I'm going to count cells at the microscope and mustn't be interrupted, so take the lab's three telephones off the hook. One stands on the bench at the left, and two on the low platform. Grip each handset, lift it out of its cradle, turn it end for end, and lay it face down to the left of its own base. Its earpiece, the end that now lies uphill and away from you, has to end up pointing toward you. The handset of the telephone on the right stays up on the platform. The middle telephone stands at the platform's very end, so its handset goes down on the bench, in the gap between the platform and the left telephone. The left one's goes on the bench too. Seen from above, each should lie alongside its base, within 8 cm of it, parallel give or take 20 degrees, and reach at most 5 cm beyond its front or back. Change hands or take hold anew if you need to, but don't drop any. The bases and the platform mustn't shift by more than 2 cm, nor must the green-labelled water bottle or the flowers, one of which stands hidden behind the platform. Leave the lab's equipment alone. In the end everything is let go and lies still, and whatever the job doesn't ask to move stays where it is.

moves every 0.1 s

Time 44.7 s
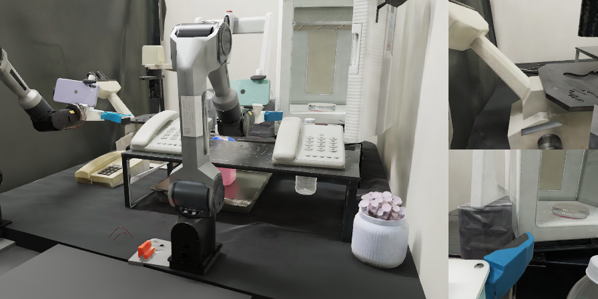C514 R532542531536501593593498464117 L398548574530506595595505469116

R493497487495500499460 L506493491498503498460
R487493474490500497460 L511486482496505495460
R485491468488500497472 L513483478495506494470
R483489465488499496492 L517483473494507495490
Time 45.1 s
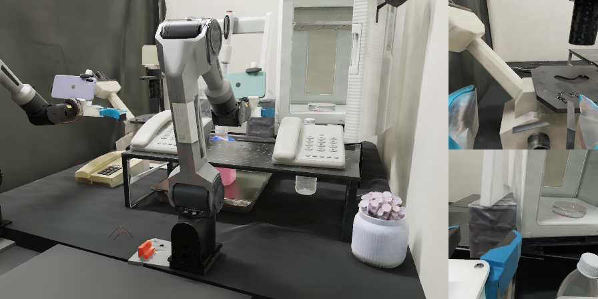C514 R528540524536510593593492465076 L400545570534509594594498466073

R483491463487499496500 L520488469493508496500
R483492463488499496500 L520492468492509497500
R482494462487498497500 L521492468492508497500
R482493462487497497500 L521490467492508497500
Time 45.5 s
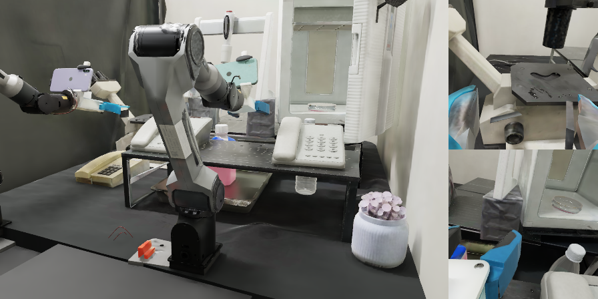C514 R523538511535522591594484469075 L406542560542515589591491459072

R482492464488497497500 L520488470493507498500
R482490464488496497500 L521485470493507498500
R481490462487495496500 L523484469492507498500
R482491464488495496500 L521485471493507499500
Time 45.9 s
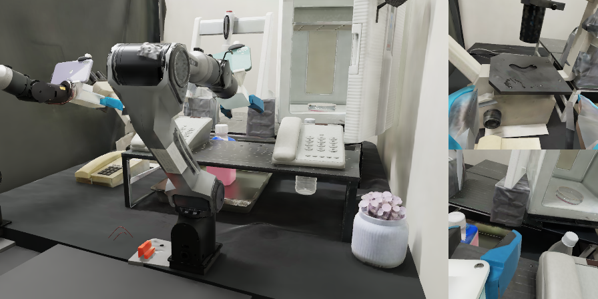C514 R517536499532534588594477475075 L413539550549523584587484453072

R481493464487494497500 L522484469492507499500
R480494463486494498500 L523483467492507500500
R483495469488494498500 L520484471493506500500
R485496469487495499500 L521486471492505501500
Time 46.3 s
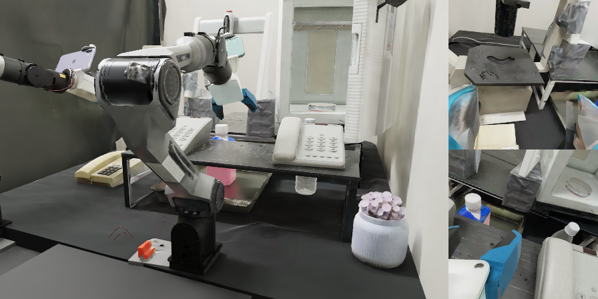C514 R511535488527547584595472485075 L420535541555531577583480448072

R485496471488495499500 L520490471491504502500
R486495472488495499500 L519492472491503502500
R491496481493497499500 L511493482495502501500
R493496485494497499500 L509493485496501501500
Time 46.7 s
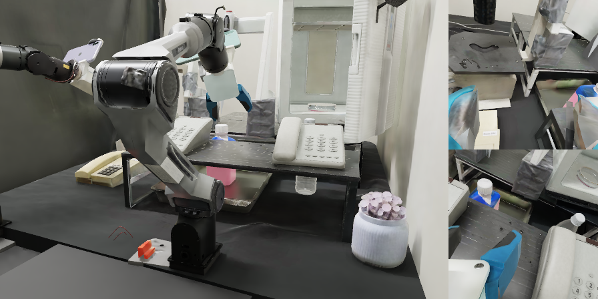C514 R507535481523557579596472492075 L426534534557539572582477448072

R494496487494497499500 L508492487497501502500
R494495487495497499500 L509491487497501501500
R495495488496497499500 L508493489498501501500
R496496490496498499500 L507496491498501502500
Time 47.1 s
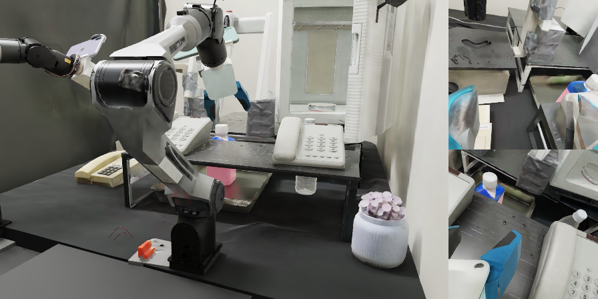C514 R506534477522561576596471496075 L429532529558542570582476447072

R496496492497498499500 L506497492498501502500
R497496493497499500500 L506496493498501501500
R498498493497499500500 L506496494498501501500
R498499493496499499500 L506496494
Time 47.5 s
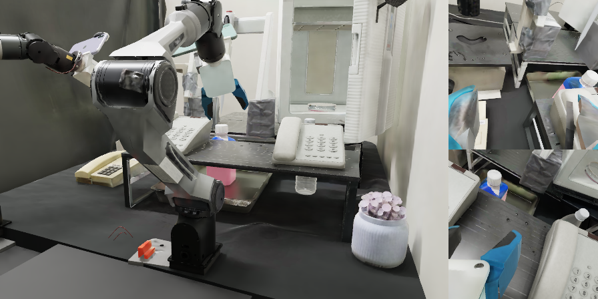C514 R504533475520563575596471499075 L431532526558545568581476447072

R499499495497499499500 L505497496
R500499498 L503498498
R502499499 L501498500
R502499499 L501497500
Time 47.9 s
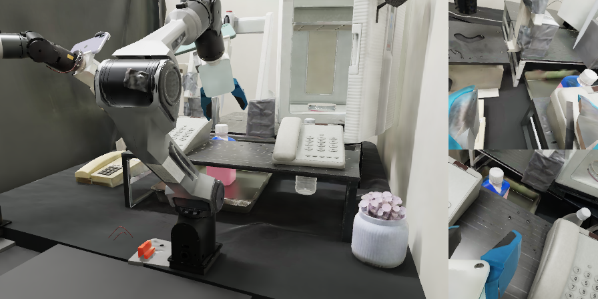C514 R504533474520565574595470501075 L432532526558546567581475447072

R502498499 L501497500
L501497500
L500497500
hold
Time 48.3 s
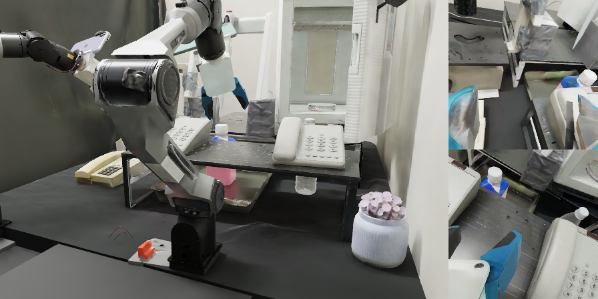C514 R504533474520565573595470500075 L432531526558546568581476447072

hold
hold
hold
R515501502498505501500 L510502494496500503500
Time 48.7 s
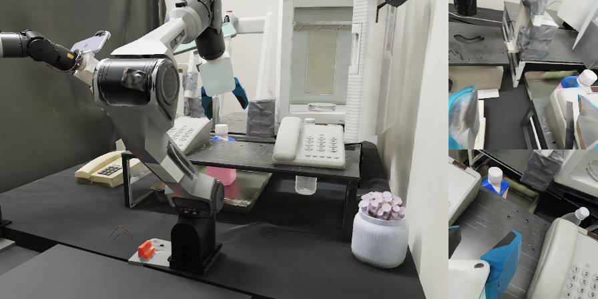C514 R505533474520565573595470500075 L432531525558546567581476447072

R530501504496510503500 L519504488493501505500
R533502505496511503500 L520505487493500505500
R535502503496510504500 L520506484492499505500
R537502501496511504500 L520507482492498506500
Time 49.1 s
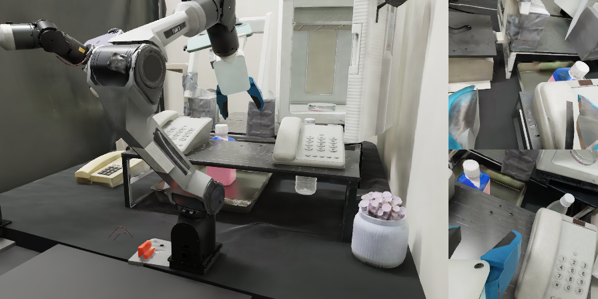C514 R516534475527570567596473489075 L440532521556554563582476448072

R535501500497510504500 L518506483493498506500
R535502498498510504500 L517505481494497506500
R536502496498509504500 L516505481495496506500
R534502496498508504500 L514504481495495506500
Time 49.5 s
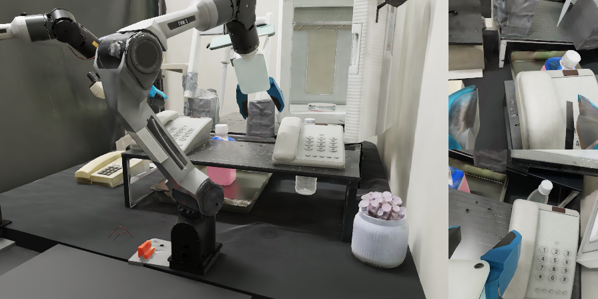C514 R529534474532573561595477478075 L447533514551562560585479451072

R521501497499505502500 L507503488496496504500
R517501496499504502500 L504503490497496504500
R515501495500504502500 L503502491498496503500
R516500496500504502500 L504502490499496503500
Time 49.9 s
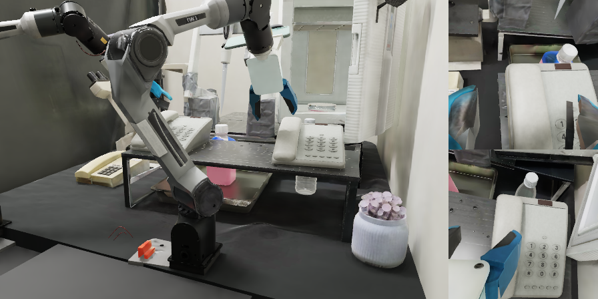C514 R536535473533575558594480472075 L450533509546565560587480455072

R513501497500503502500 L503502491499497502500
R510501497500502502500 L502502493499497502500
R508501497500502501500 L501502495499497502500
R507500498 L500501495499498502500
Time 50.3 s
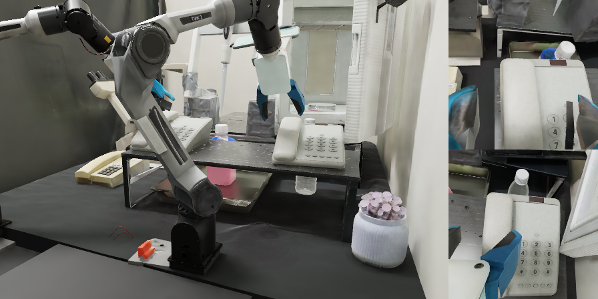C514 R540536472533575557593481469075 L452533507544567561588481457072

R507500498500502501500 L500501496
R507500498 L500501496499498502500
R505501498500502501500 L500502497
R502501499 L499502498
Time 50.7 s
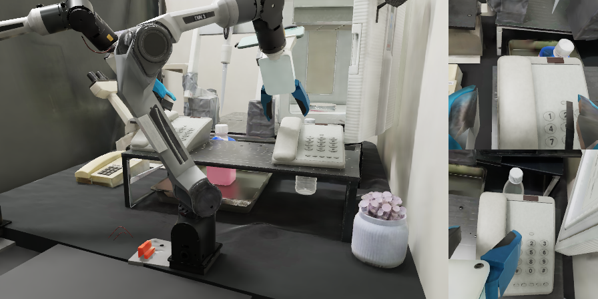C514 R542536471534576556593482468075 L453533505542568560589482458072

L498502500
L498502501
L498502501
L498502501
L498502501
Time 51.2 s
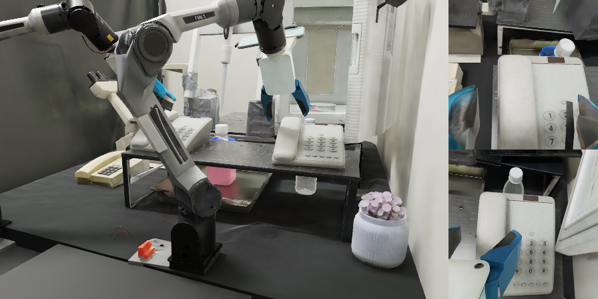C514 R542536471534576556593482468075 L453533505542568561589482459072

L498501500
hold
hold
hold
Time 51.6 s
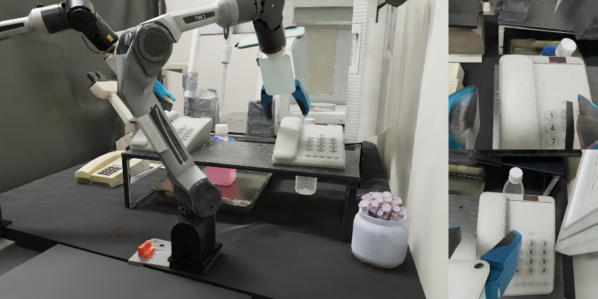C514 R542536471534576556593482467075 L452533505541568561590482459072

hold
R502513503497500504500 L504513503498499503500
R505526505495500508500 L508525507496498505500
R505534505493499510500 L508534508494498507500
R504537503492499510500 L505536507493499507500
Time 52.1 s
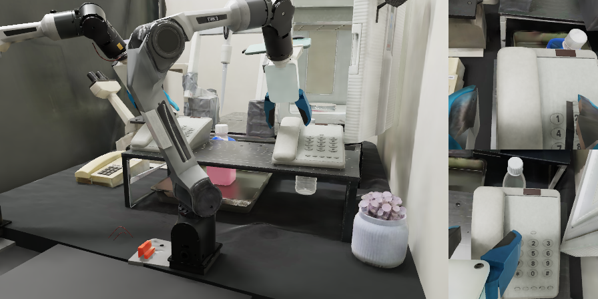C514 R544543473528581552594488468075 L454541507535573559591487462072

R501525501494499507500 L503523503494500505500
R499514499497499504500 L502510501497501502500
R498506499498500501491 L503501499498501500491
R498503499499499500491 L502498499499501499491
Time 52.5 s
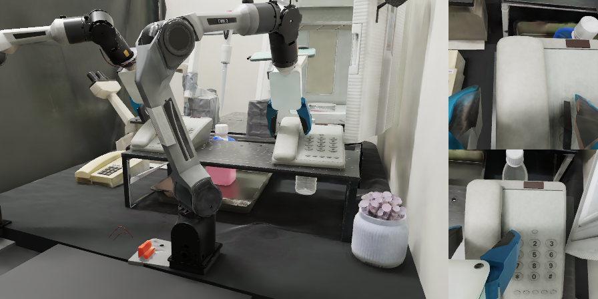C514 R545547473524583550595491469071 L454545508533575557592489462067

R498503499499500501482 L501499499499500499482
R499503498499500500482 L501500499499500499482
R498503499499500500482 L500500500499500500482
R500502498499500500482 L501501499499500500482
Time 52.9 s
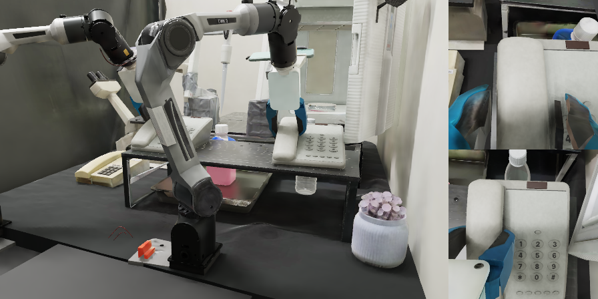C514 R544547473523584549595492469051 L454545508533576557592488462050

R501502498500500500491 L501500499500500500491
R501502498500500500491 L501500499500500500491
R501490499502500497491 L501491499502500498491
R501479499505501495490 L502482499504501496490
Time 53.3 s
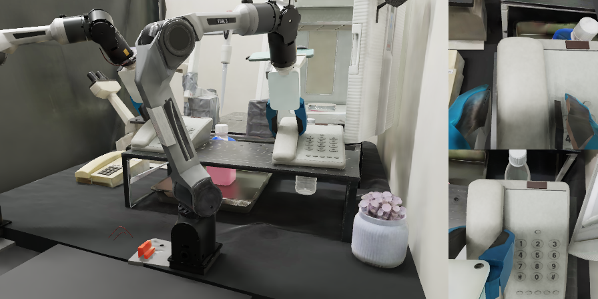C514 R543547473524584549595491469051 L454545508533576557592488462050

R490468493507501491490 L495471501505500494490
R479459489509501487490 L489461503506500492490
R469461488509501488490 L480462509505498492490
R464468488509502490490 L472470515504497495490
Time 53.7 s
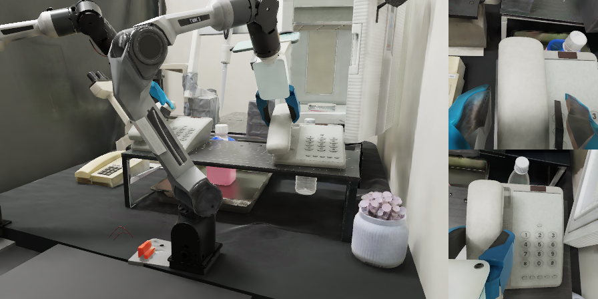C514 R539539469533578554593484467051 L453538507538572558591484461050

R466476490507501493490 L472480516503497497490
R464483490507501496490 L469488517502497500490
R464486490508501497490 L469493515
R465489490508501498490 L471495512501498501490
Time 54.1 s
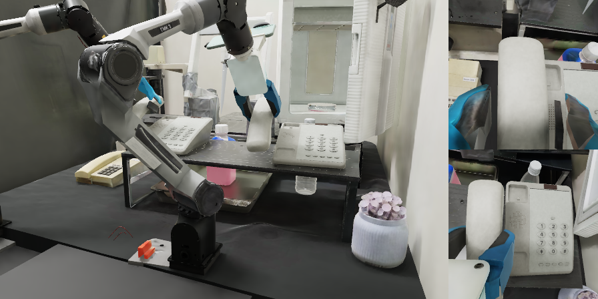C514 R525535464537572558592481465051 L441535513535572560592484466050

R476490494506500499490 L480494508
R482491494506500500490 L484494507501499500490
R484493494507500500490 L485496506
R483495493507500501490 L485497505500500499490
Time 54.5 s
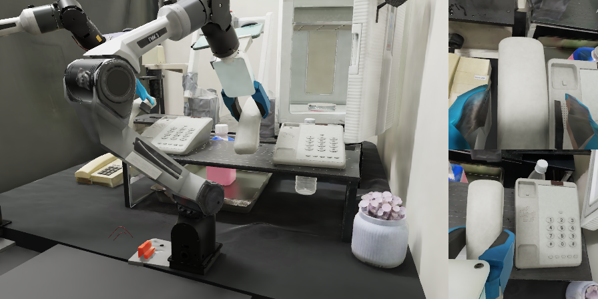C514 R519535461538570561591482464051 L436536515533573560593485467050

R483494495506499501490 L486496505500500499490
R484492498506499501490 L490494505
R487492498506499501490 L493493505501500499490
R490494497505499501490 L494493504
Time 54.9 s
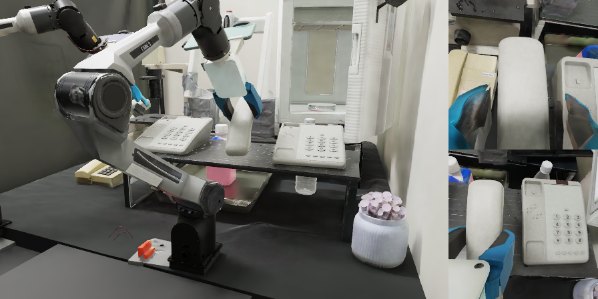C514 R515535460537567564592484463051 L432537516532575559594485468050

R490494497505499501490 L494493504
R490494497505499501490 L493493504
R492493497504499500490 L494493504501500499490
R496492498504500500490 L497492503
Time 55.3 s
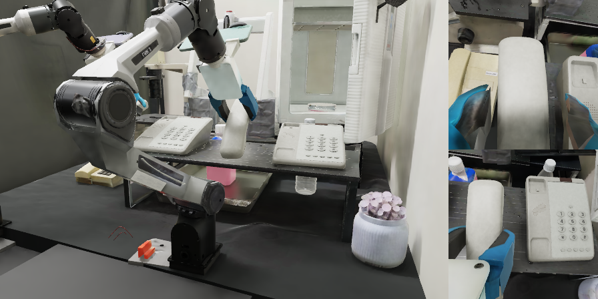C514 R512535459536566566592486463051 L430538516531575558594486469050

R498492500503500500490 L499492502
R498492501 L500491502502500498490
R499492501 L500491503502500498490
R498492501 L500491503502500498490
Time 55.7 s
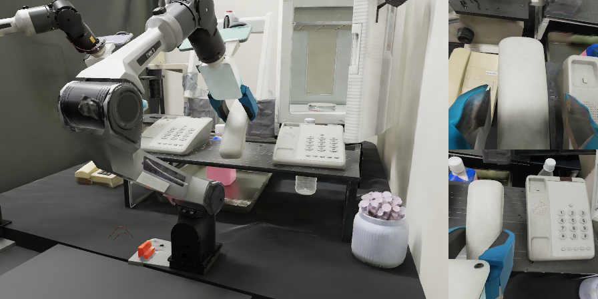C514 R512535459536566566592487463051 L430538516531576558594486469050

R499492501 L500491502502500498490
R499492501 L500492502
R500494501 L500494502
R500496500 L500497502
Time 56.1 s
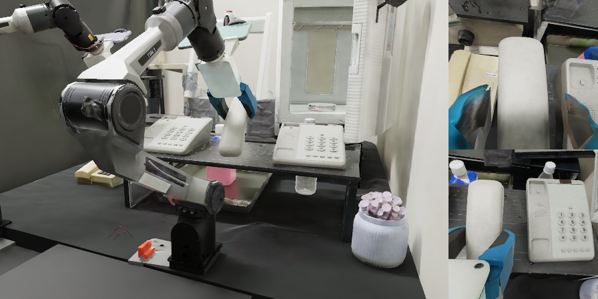C514 R512534459536565567592487463051 L430536516532575559594485469050

R500498500 L501498501
L501499501
hold
hold
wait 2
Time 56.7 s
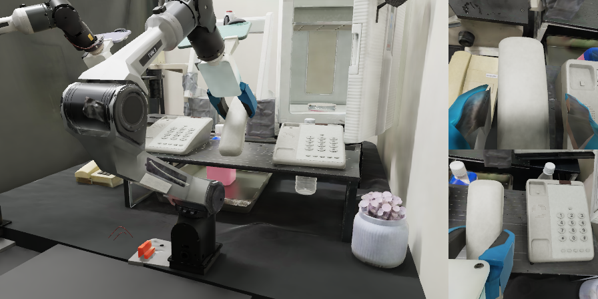C514 R512534459536565567592487463051 L430536517532574559594485468050

hold
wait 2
R500500500493484484490 L500501500492482486490
R500500501485468467490 L500500500484465472490
R501500500480457454490 L500500500478451461490
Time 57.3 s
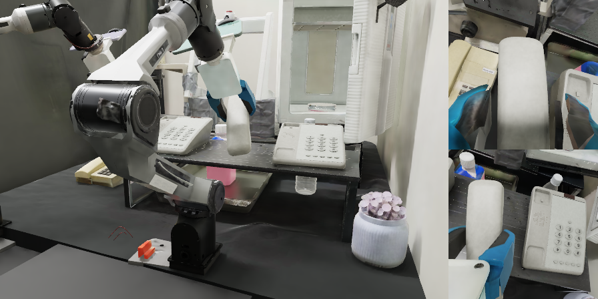C514 R511533459534564569593467484051 L430535517532574560594467491050

R503500500478454450490 L499501500476447457490
R502501500478454448490 L500502498474446456490
R501503500478453447490 L502504497474447455490
R500504500477453446490 L503504497473447455490
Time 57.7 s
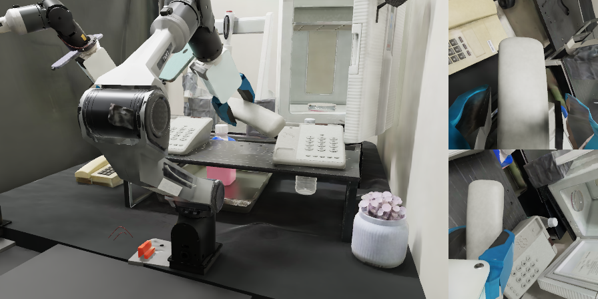C514 R512531460533560573553425539051 L429536517530574560555435552050

R499505501477453446490 L503503497474446454490
R498504502477454446490 L503501497473446454490
R498504502477454446490 L503501498474446454490
R497504502477455445490 L504500498474446454490
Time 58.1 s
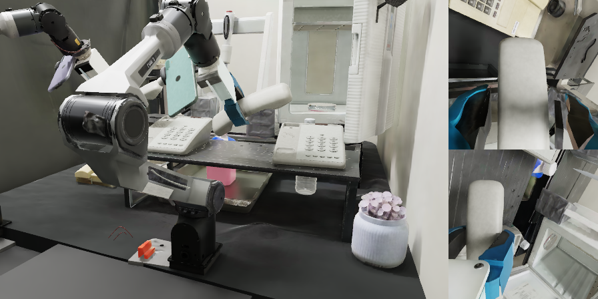C514 R511531460531559574487425565051 L429536516530575559491441580050

R497504502476455445490 L504500499474446454490
R497504502475455445490 L504500498474446454490
R497504502474456445490 L504499498474447454490
R497510501480468462490 L500514497477461470490
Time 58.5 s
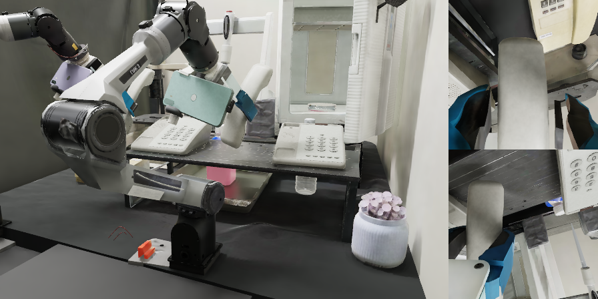C514 R510531461532560573418480553051 L430537515532576556419490558050

R497515501486480479490 L496529496479475486490
R496514501492491493490 L497527495486490496490
R498515501494494497490 L495536492484494501490
R499516500493494497490 L492543489481494502490
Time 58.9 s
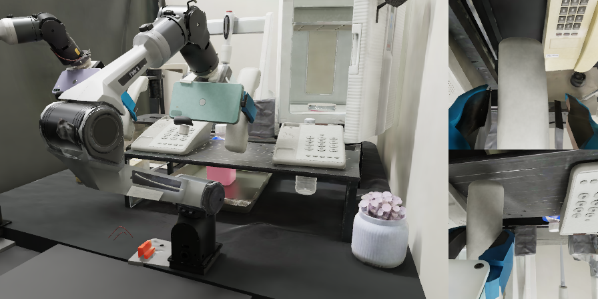C514 R509534461531562572410494543051 L429542515530581551412504546050

R500515500494495498490 L494538489484495503490
R501515501493495498490 L494541484482496503490
R501517501493496498490 L494543482481497503490
R502515501494497499490 L495538483483497503490
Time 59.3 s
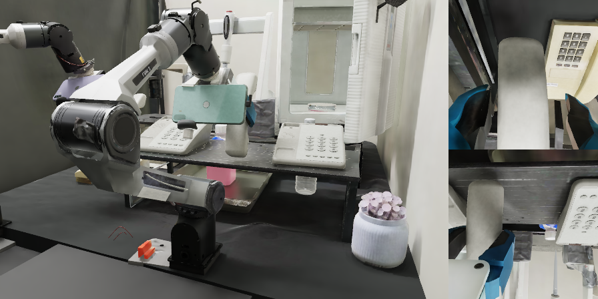C514 R508537461528565570407500538051 L427554512526590536409511539050

R501515501494497499490 L496541479483499504490
R501514501494496498490 L496542476483499504490
R501514501494496498490 L496540476483500503490
R504513507493498500490 L492541474484500504490
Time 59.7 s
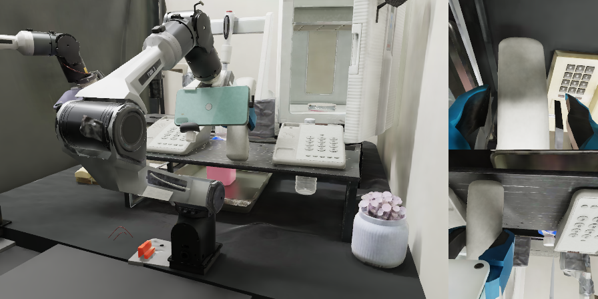C514 R508539460528567569406503535051 L426564507523594524408513536050

R507512512491499502490 L489542471485501505490
R507509515492500503490 L488539472486502506490
R510512521490500505490 L493542476486502507490
R513516526488500507490 L496544480486502507490
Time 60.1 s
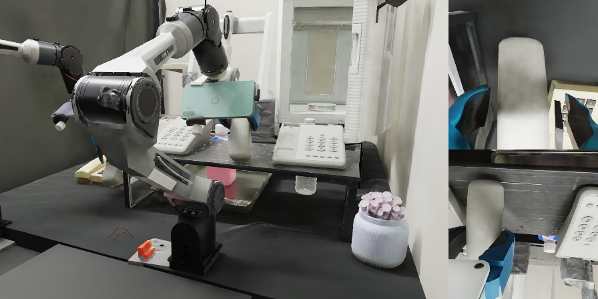C514 R511541466525574563406503534051 L423576501517598511407512536050

R510516521490500507490 L498536484488501506490
R507521520489499507490 L502530492491501504490
R505525518489499507490 L507523499494500501490
R505527518488499507490 L509521502496500500490
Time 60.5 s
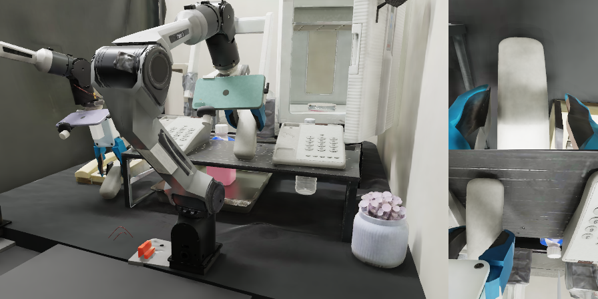C514 R515542473522580556406502534051 L423585500512599504407510536050

R502525511490500506490 L507515500497499500490
R500527507490500505490 L507516499497499500490
R499528504490500505490 L506518498496500500490
R499529503490500505490 L506519498496500501490
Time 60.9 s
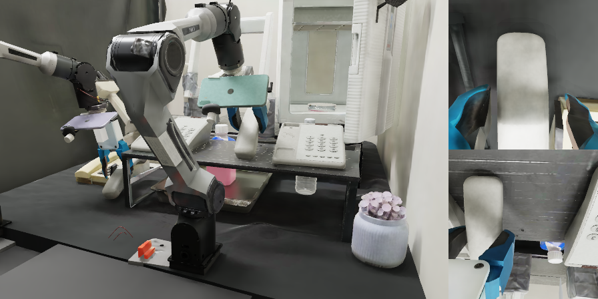C514 R517545477520583552406502534051 L425587502513599505407511536050

R498530501490500505490 L505519497496500501490
R497529499490500505490 L504518495496499501490
R497529497490500505490 L503518494496500501490
R497530496490500506490 L503518494496500501490
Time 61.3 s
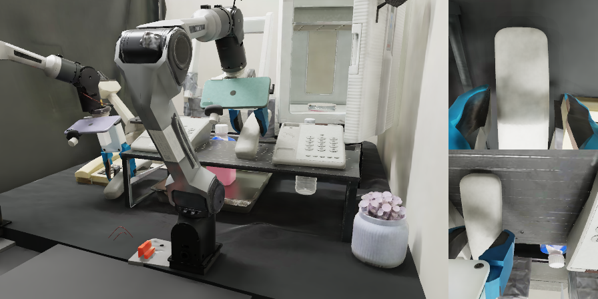C514 R518547479519584550406501534051 L427590504514599505407511536050

R496529495490500505490 L502517494496500501490
R495527493491500505490 L501515492496500501490
R494524491492500505490 L499513491496500501490
R494523490492500504490 L498512490495500502490
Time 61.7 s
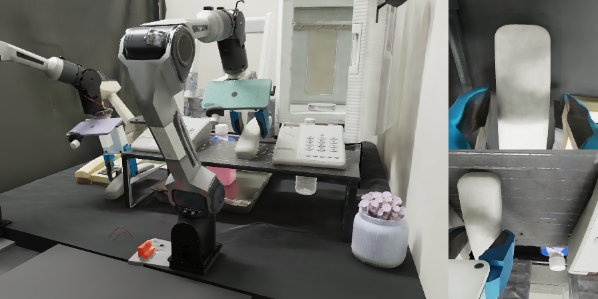C514 R518549480519585549406501534051 L427591505514599505407511536049

R494522490492500504490 L498512490495499502490
R494522490492500505490 L498511490495500502490
R494521490492500504490 L498511491496500502490
R494518491494500504490 L497508491496500501490
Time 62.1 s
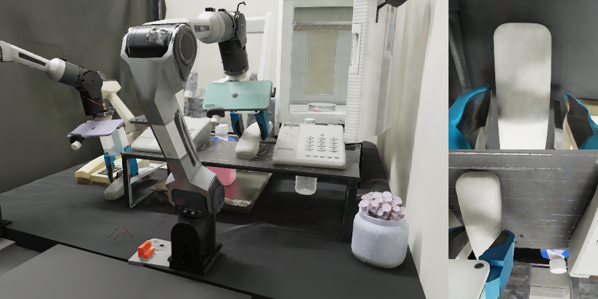C514 R518550481518586547406501534051 L428592504514599504407512536049

R494514490495500503490 L497506493497500501490
R495511491495500502490 L496504495
R495508493496499502490 L497502497
R497504494 L497501498
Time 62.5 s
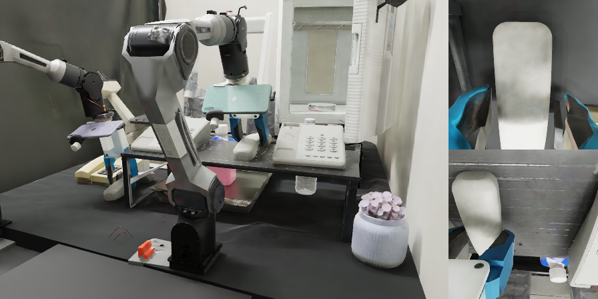C514 R517554479516588544406500534051 L428593503514599502407512535049

R498501496 L497501499
R498501496 L497501499
R498501496 L498501499
R498501496 L498501500
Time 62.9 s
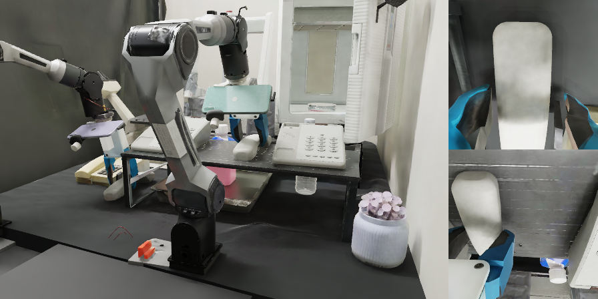C514 R517554479516588544406500534051 L428593503514599502407512535049

R498501496 L498501499
R498502496 L498501499
R498502496
R498502496
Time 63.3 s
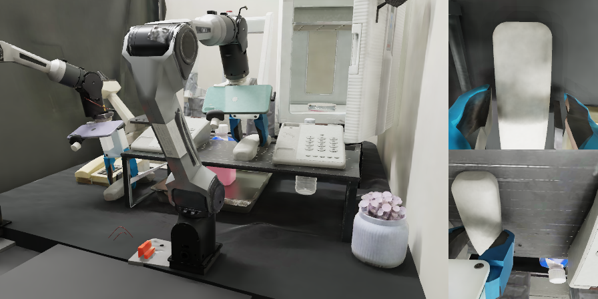C514 R517554479516588544406500534051 L428593503514599502407512535049

R498502496
R498502496
R498502496499500500517 L499500500500500501514
R498502496499500500517 L499500500500500501506
R499501498499501500510
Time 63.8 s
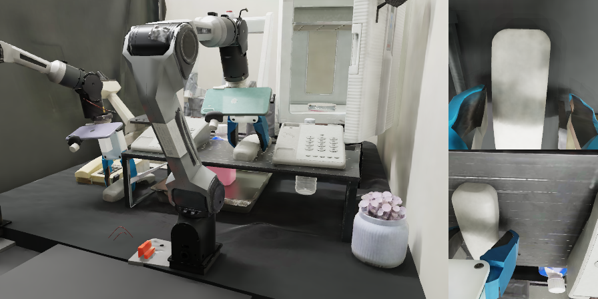C514 R516557477514591540406500533066 L427595501512599500407511535056

R502494504 L503495504
R503493504503501499500 L505495506
R504493504 L505495506
R504494504 L504495505
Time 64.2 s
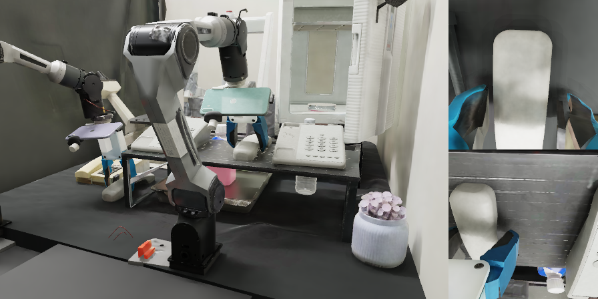C514 R515557477513591540406499533066 L426595501512599500407511535054

R503482503506501497500 L503478503
R502472502510501496500 L502462501
R501461499514500495500 L501447500506499495500
R500456496516500494500 L501438500510498492500
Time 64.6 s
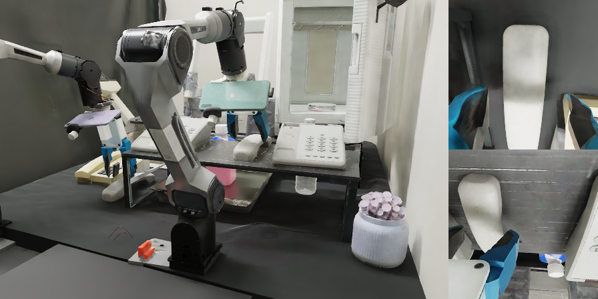C514 R516549477518586548406500534066 L427583502514599504408512536054

R497455493516500493500 L494436503515497491500
R494455492517500493500 L489436507518497490500
R496469495512500496500 L485455520515498494500
R498483499507500498500 L482475531510499498500
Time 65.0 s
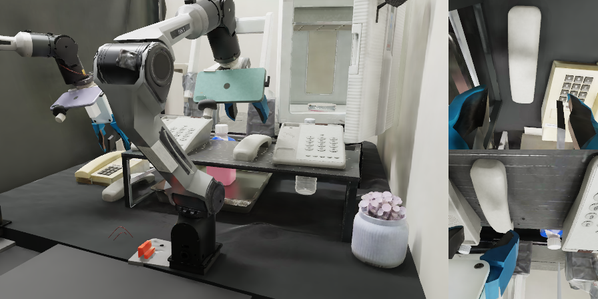C514 R515537474523577560406501535066 L424566504523595520408514537054

R498492502503499499500 L482489538506500501500
R499495502 L487492532504501501500
R499496502 L487497531503501502500
R499496502 L484501533502502503500
